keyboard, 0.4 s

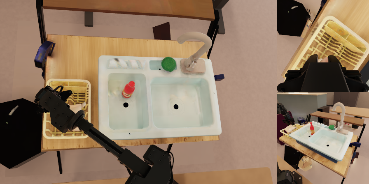R -93 687 151, -1 98 19, 80 -11 59, 19. Camera 775, 19 94 27, 98 -20 0

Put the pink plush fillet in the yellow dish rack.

> d1 f9 x6
